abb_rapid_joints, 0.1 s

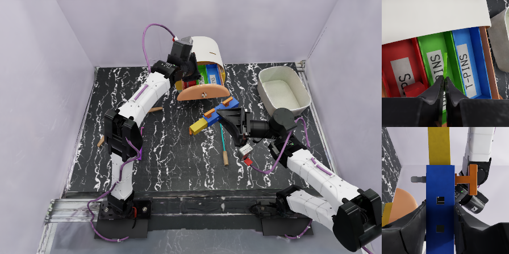R joints 25 57 33 28 -59 -87, 230 -52 313, 9 100 3, -2 -2 100, 32. L joints -30 119 117 -35 0 -31, 487 11 234, 69 -39 -61, -14 -90 42, 3. Camera -178 25 951, 50 2 -86, 0 -100 -3
T_ROB_R: MoveAbsJ [25.1,56.7,33.4,28.3,-59.4,-86.5], vmax, fine, tool0;
T_ROB_R: g_MoveTo 32.0;
T_ROB_L: MoveAbsJ [-29.6,118.6,116.8,-35.5,-0.2,-31.3], vmax, fine, tool0;
T_ROB_L: g_MoveTo 3.3;

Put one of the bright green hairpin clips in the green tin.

T_ROB_R: g_MoveTo 0.0;
T_ROB_L: MoveAbsJ [-29.5,119.1,117.5,-36.0,-0.2,-31.5], vmax, fine, tool0;
T_ROB_L: g_MoveTo 0.0;
